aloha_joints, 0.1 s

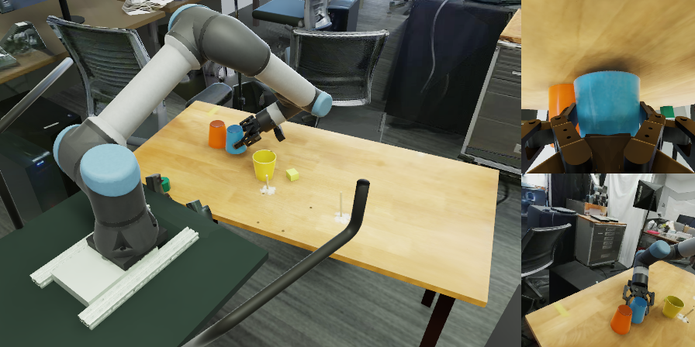R joints -191 -30 71 -77 -62 20, 589 142 45, -60 60 -53, -71 -71 0, 67. Camera -427 -711 909, 64 47 -61, 59 -81 0
[-3.331, -0.532, 1.236, -1.351, -1.076, 0.347, 0.79]

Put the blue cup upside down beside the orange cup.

[-3.332, -0.510, 1.220, -1.328, -1.068, 0.329, 0.32]
